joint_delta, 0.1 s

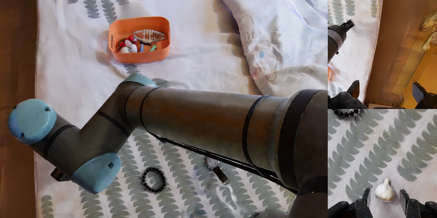R joints 123 -71 111 -130 -90 0, 379 139 55, -1 0 -100, -54 84 1, 52. L joints 72 -126 111 -103 -82 -14, 375 321 430, 48 1 -88, 1 100 2, 88. Camera 144 3 760, 39 -17 -91, -39 -92 0

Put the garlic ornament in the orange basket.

R500503504494500496501 L500500500500500500501
